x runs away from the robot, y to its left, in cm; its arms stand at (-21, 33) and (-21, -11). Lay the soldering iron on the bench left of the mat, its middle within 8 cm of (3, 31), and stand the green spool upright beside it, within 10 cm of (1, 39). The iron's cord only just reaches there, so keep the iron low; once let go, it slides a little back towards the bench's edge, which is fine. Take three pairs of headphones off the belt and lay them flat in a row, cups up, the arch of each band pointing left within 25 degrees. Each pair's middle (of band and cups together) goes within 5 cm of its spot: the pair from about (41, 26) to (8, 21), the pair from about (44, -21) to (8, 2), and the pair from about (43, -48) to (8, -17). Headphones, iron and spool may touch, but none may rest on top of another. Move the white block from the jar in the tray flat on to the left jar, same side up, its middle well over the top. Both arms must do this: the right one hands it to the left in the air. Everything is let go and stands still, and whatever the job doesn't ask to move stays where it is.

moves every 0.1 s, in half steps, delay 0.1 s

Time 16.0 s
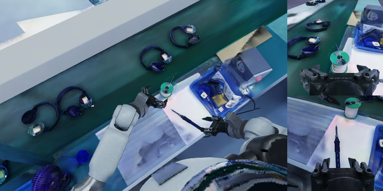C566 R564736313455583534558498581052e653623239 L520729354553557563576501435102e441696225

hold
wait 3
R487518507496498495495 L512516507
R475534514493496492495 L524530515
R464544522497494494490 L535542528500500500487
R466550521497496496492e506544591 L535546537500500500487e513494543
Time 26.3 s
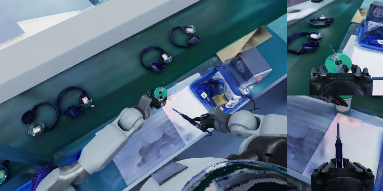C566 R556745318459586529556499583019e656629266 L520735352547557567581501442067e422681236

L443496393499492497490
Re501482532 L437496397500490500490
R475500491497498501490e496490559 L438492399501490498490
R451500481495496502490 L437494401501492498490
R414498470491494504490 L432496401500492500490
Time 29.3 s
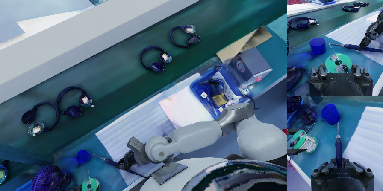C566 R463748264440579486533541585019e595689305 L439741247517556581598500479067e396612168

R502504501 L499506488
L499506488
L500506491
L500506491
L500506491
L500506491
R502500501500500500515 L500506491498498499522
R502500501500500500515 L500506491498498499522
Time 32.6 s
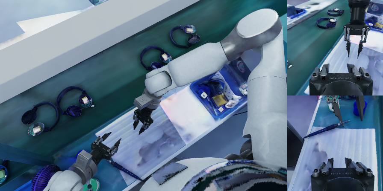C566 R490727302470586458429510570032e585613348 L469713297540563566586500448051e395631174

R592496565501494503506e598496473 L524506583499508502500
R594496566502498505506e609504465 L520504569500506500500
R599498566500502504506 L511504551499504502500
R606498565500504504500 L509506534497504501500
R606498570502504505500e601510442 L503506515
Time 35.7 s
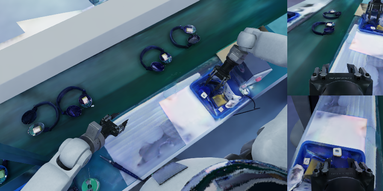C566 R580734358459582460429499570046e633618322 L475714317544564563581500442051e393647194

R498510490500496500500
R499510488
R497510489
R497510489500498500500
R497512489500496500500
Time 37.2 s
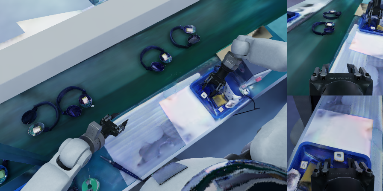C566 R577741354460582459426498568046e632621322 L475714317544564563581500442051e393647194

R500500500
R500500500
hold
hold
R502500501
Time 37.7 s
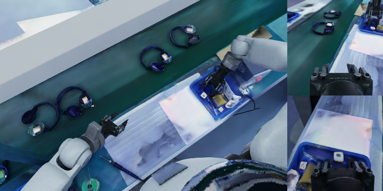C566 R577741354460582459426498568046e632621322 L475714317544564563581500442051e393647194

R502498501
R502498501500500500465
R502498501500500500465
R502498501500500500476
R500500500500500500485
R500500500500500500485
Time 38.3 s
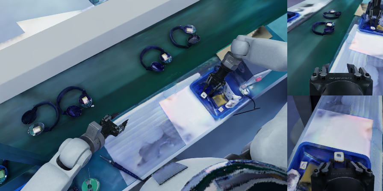C566 R577741354460582459426498567027e633621322 L475714317544564563581500442051e393647194

R500500500499500502485
R500452500
R500404500
R492428507
R489476503
R497500496
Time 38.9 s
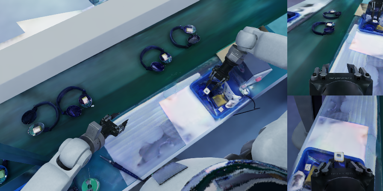C566 R577729354460582459426498568027e637618317 L475714317544564563581500442051e393647194

hold
hold
R478494495
R454488494500498500490
R413480488502494501490
R388474486502494501490
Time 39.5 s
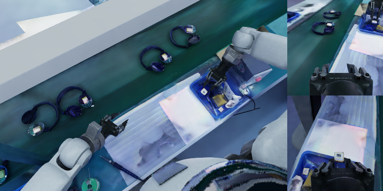C566 R571728353460582459426499568027e636618319 L475714317544564563581500442051e393647194

R376474477501492503490
R375476475501492503490
R377482471500492500490
R375484470500492500490e452516543
R376488469499494502490e448522543
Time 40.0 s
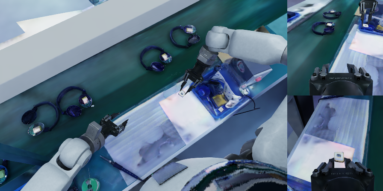C566 R541722348463582457423498564027e626618328 L475714317544564563581500442051e393647194

R377494462499494502490
R378500461500492500490
R378500458499492502490
R379500459499494502490
R381502460500494500490e418534536
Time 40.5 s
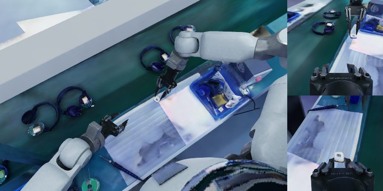C566 R510722339464582456421498561027e609622339 L475714317544564563581500442051e393647194

R388502463500494500490e421538530
R395502463
R417502465500496500490
R434500463
R456500468
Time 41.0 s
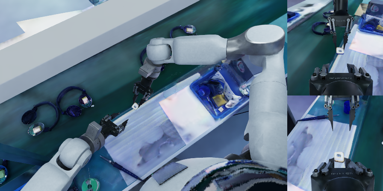C566 R485722330466582454418499558027e591627346 L475714317544564563581500442051e393647194

R472500472
R487500482e496514500
R494500490e501512498
hold
hold
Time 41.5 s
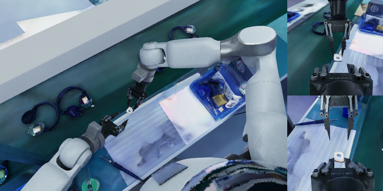C566 R480722326466582454418499558027e587629347 L475714317544564563581500442051e393648195

hold
L506508510
L515518519
L510514515
L508514511
L509516514
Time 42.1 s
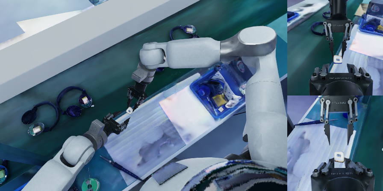C566 R480722326466582454418499558027e587629347 L477717319545564563582500442051e393650198

L511516513e498500526
L508514511e495494522
L505508507
L506506506
L506508510
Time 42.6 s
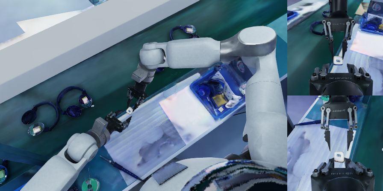C566 R480722326466582454418499558027e587629347 L479719322544564563582500442051e393651202

L508510511
L504510509e497494519
L503506504502500501461e495490513
L502502501502500501461
L501502498500500500473
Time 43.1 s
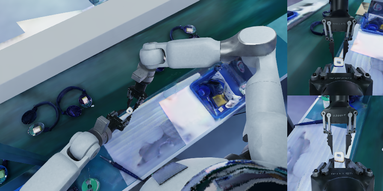C566 R480722326466582454418499558027e587629347 L480721324544563563582501442033e393651205

L500500500500500500485
L500500500500500500485
L500500500500500500485
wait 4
R500500500500500500515
R500500500500500500515
R500500500500500500512
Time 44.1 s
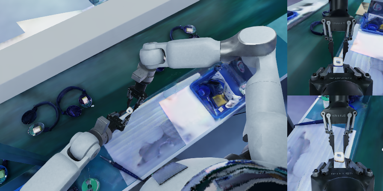C566 R480722326466582454418499557033e587629347 L480721324544563563582501442027e393651205

hold
hold
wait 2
R501482514498508504506
R503464529495516504506
R474476545494532506506 L486500493500490500490
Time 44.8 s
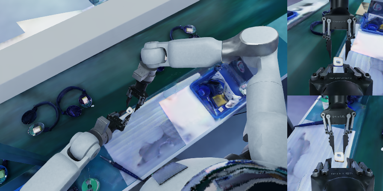C566 R481720327464581454420499560044e589630346 L480721324544563563582501442027e393651204

R440494550494542508500 L474500484500478500490
R421520546494546508500 L463500467500466500490
R405532547494548508500 L454496458501456498490e499486450
R400538540494548508500e466570491 L452498450499452497490e503488452
R401538542495548509500e466576487 L457500445498452499490
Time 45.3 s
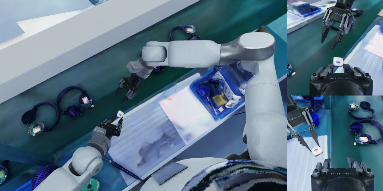C566 R463722340442576470451498587048e588637345 L468722318522563574595502470027e393650195

R400536540494548511500 L457502444501452498490
R399536542494548511500 L456500443501452498490
R400536540496548512500 L455506435499450497490
R400538540498550512500 L456506434499450497490
R407536535497546510500 L460510429499452497490
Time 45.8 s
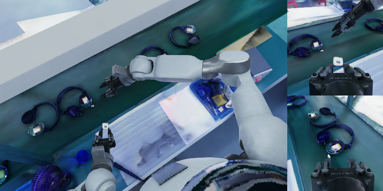C566 R437731353427569498495497600048e577655340 L452723304485563576598502518027e397652186

R413534531498540508500e426554470 L458510430499452497490
R429526528501534507500e433538473 L461514425499450497490e534544475
R440522523501528507500 L459514424501450498490e538550470
R456516515500520504500 L462516426499454497490
R468512513498514504500 L462514430499456497490
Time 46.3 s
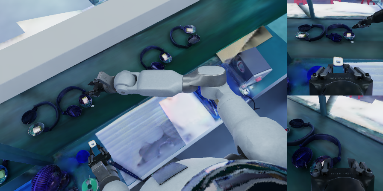C566 R418738360426563522527497596048e561667334 L439726285453563561580501560027e405662180

R483504507499508502500 L469512443501462498490
R495502502 L473514445500468500490e612552396
Re494486511 L478512457498476499490
Re495482513 L483510468498484499490
R500498504 L490502488500492500490
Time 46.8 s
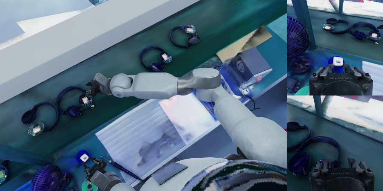C566 R415739361427563526532499595048e557668332 L431728272438564546560501580027e423672163

L497502496e520506488
Le514504491
hold
hold
hold
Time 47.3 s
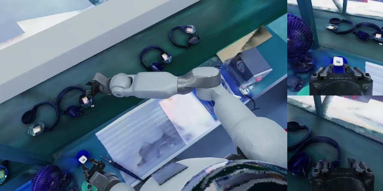C566 R415739361427563526532498595048e557667333 L430729270437564544558501581027e426673161

hold
hold
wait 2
R486512506500502500500 L494510506500504500490
R473524513500506500500 L490520511500508500490
R458536512500504500491 L481528510499508502490e509490478
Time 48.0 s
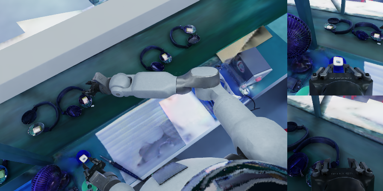C566 R414740363427563527533498594048e555667332 L430730272438564546560500580027e426673161

R452544513500502500491 L479532514499508502490e518494475
R464538513498500499488 L483532507500506500490
R477526510498500499493 L486526504
R489512508501500498462 L492516498497502501519e511502492
R496504500501500498464 L496506498498500499519e514504491
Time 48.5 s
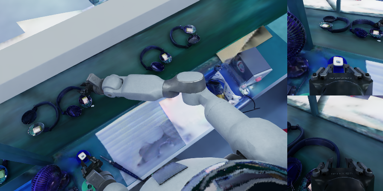C566 R405748366427563528535499594029e543669328 L427736275441563550565501576029e426671158

R497500496500500500477 L499502497500500500515
R497500496500500500495
R497500496
R497500496
R497500496
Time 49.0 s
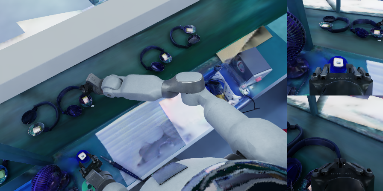C566 R405748366428563528535498594003e542668328 L426737275441563550565501576045e428671156

R497480496 L513478489
R499460497 L525454479
R496428503 L535440478e530494468
R497410505 L535438478e546496461
R495438502 L520462488
R496474500 L504484500
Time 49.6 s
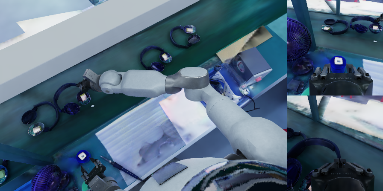C566 R405736366428563528535498594003e545666331 L432726269441564550565502576045e433669151

L497496501
R503500504
L499496502
L499496502
L499496502
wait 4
L504500502495502493500
L508498502488504485500
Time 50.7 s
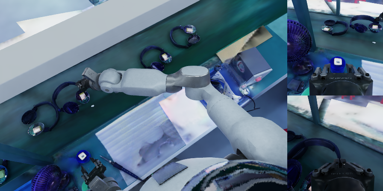C566 R405734366428563528535499594003e546665332 L433726269442565549565501576045e434670151

L512490504480506478500e522520505
L515488506475508471500e530538516
L516486508474508468500
L512484511473508470500
L518490509475504471500e210322679
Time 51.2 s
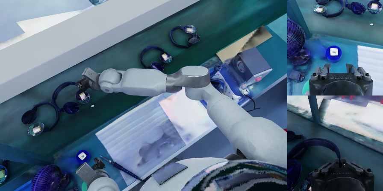C566 R405734366428563528535499594003e546665332 L439726269466587536571499571045e432673159

L506494492465502477500e274324675
L514508473459494471500e367372631
L510510473461486470500e425416590
L522512489474482473500e471466550
L538518493480482474500
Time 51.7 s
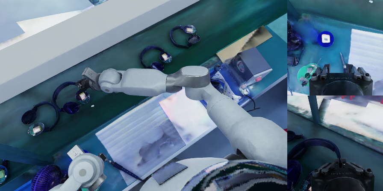C566 R405734366428563528535499594003e546665332 L448726268491599513569497572045e396651187

L549524489485480474500
L549526492490474477500
L547524489492476480500e496492500
L541522488496480482500e494484499
L524518488497484489500
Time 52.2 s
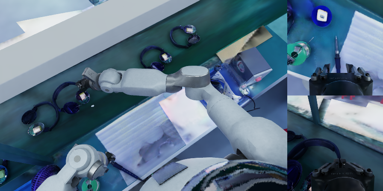C566 R405734366428563528535499594003e546665332 L460731267511599503554491583045e395652191

L519514490497488494500
L512508495497494496500
L506506494
L500504496
L500504496
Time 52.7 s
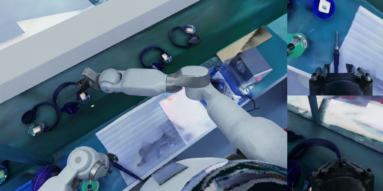C566 R405734366428563528535499594003e546665332 L464733266516599503547489588045e395651190

L500504496
L500502496
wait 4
L503506499
L506510497
L508510498501500498500
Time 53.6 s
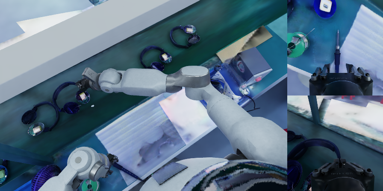C566 R405734366428563528535499594003e546665332 L464734265516599503546490588045e395651189

L508510498
L506510497501502498500
L505508498
L505510498e495494509
L508512498e494494511
